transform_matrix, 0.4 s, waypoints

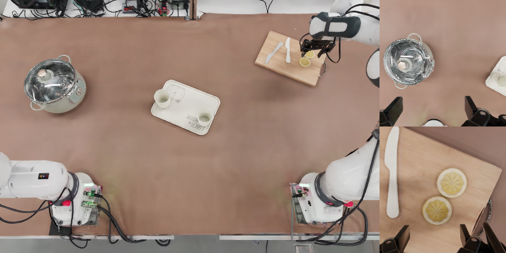R 649 -593 88, -2 -3 -100, -6 -100 3, 73. L 525 505 513, -5 4 -100, 9 -99 -4, 85. Camera -87 11 1048, 35 1 -94, 0 -100 -1
right matrix: 0.998 -0.065 -0.023 0.649 -0.065 -0.997 -0.028 -0.593 -0.021 0.030 -0.999 0.088; gripper: 0.073
left matrix: 0.995 0.092 -0.048 0.525 0.094 -0.995 0.038 0.505 -0.044 -0.042 -0.998 0.513; gripper: 0.085

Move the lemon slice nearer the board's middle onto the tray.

right matrix: 0.998 -0.059 -0.004 0.661 -0.059 -0.998 -0.002 -0.594 -0.004 0.002 -1.000 0.019; gripper: 0.074
